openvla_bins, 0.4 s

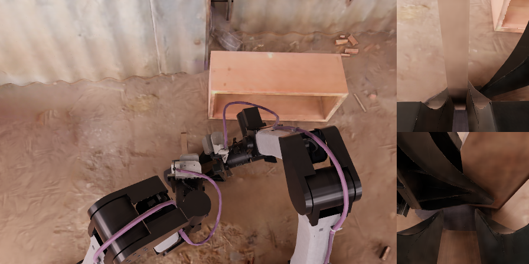R -2 105 886, -94 30 15, -21 -88 42, 39. L -32 76 880, -6 -83 55, 100 -6 1, 13. Camera 864, 1 -43 -90

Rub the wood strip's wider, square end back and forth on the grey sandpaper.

128 128 128 128 128 128 113 129 138 123 128 127 127 0
